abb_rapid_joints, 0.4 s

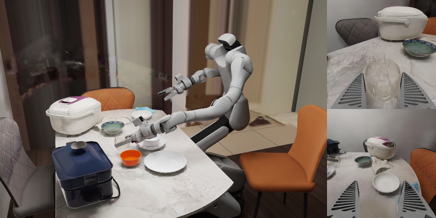R joints -144 4 9 -166 5 -24 7, 349 -265 159, 92 -1 -38, 0 -100 1, 119. L joints 36 25 15 -61 -7 22 -50, 754 153 54, 61 -62 -49, -71 -70 0, 99. Camera 1067 1677 817, -33 -88 -34, -94 35 0
T_ROB_R: MoveAbsJ [-143.9,4.0,9.2,-166.2,4.9,-24.4,6.8], vmax, fine, tool0;
T_ROB_R: g_MoveTo 119.3;
T_ROB_L: MoveAbsJ [36.3,25.3,14.6,-60.5,-7.1,21.7,-49.7], vmax, fine, tool0;
T_ROB_L: g_MoveTo 99.1;

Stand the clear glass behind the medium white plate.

T_ROB_R: g_MoveTo 119.2;
T_ROB_L: MoveAbsJ [36.3,25.3,14.9,-60.8,-6.7,21.7,-49.7], vmax, fine, tool0;
T_ROB_L: g_MoveTo 118.4;
